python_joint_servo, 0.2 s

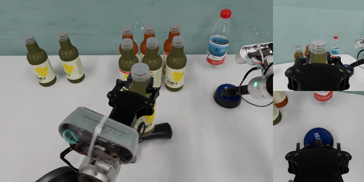R joints 41 46 -46 -84 76 45 -28, 582 -274 50, 63 7 -77, 11 -99 0, 0. L joints -7 32 50 -127 -14 20 35, 432 19 263, 93 -37 0, -37 -93 0, 36. Camera 110 25 588, 68 0 -73, -4 -100 -4
right.servo_j([0.714, 0.805, -0.802, -1.471, 1.323, 0.791, -0.483])
right.gripper.move(0.000)
left.servo_j([-0.122, 0.559, 0.870, -2.213, -0.252, 0.354, 0.613])
left.gripper.move(0.036)

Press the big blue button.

right.servo_j([0.727, 0.807, -0.795, -1.475, 1.327, 0.802, -0.487])
left.servo_j([-0.173, 0.503, 0.872, -2.154, -0.256, 0.371, 0.595])
left.gripper.move(0.000)
